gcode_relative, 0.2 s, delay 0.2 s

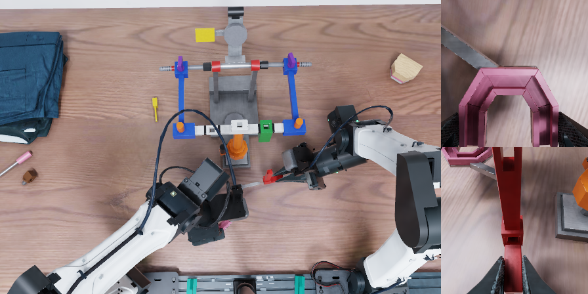R 241 -82 59, -17 85 -51, 98 19 0, 12. L 149 74 61, 4 -28 -96, -98 -21 2, 68. Camera 22 55 891, 33 0 -94, -1 -100 0

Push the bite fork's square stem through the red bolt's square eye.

T1 G91 G1 X1.5 Y0.0 Z-0.8 A-0.3 B-0.1 C0.3 S0.0
T2 G91 G1 X1.8 Y-0.7 Z3.6 A-1.3 B-0.6 C-0.2 S27.2
